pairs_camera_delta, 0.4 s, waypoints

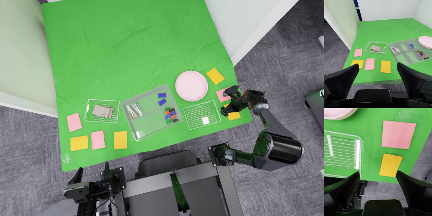R 387 5 818, 0 23 97, 91 -41 9, 94. L -284 245 592, -18 -70 69, 98 -18 8, 100. Camera 884, 0 -22 -97

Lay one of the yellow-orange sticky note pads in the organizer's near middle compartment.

R: position x=+53 y=+11 z=+49 rotation rx=+0.1 ry=+2.1 rz=+11.0 grip=+1 | L: position x=+0 y=+0 z=+0 rotation rx=+0.0 ry=+0.0 rz=+0.0
